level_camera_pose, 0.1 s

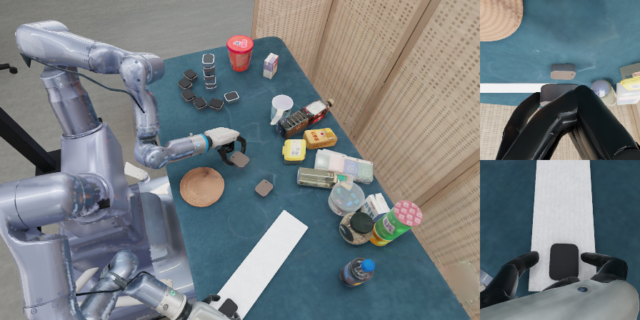R -38 871 73, 37 81 46, 78 1 -63, 52, tips 8 91 124, -2 133 145, -13 80 91, -31 83 85, -46 81 73. L -11 804 510, 53 73 -43, 63 0 78, 46, tips 13 93 120, 31 132 139, 33 73 86, 42 80 64, 57 79 56. Camera 907, 0 85 53, 100 0 0
R490718268537581546578501437052t500500500i500500500m500500500r500500500l500500500 L497701377553573457563500578046t500500500i500500500m500500500r500500500l500500500

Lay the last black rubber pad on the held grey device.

R490719267538581545575501434060 L497701377553573457563500578026t500499501
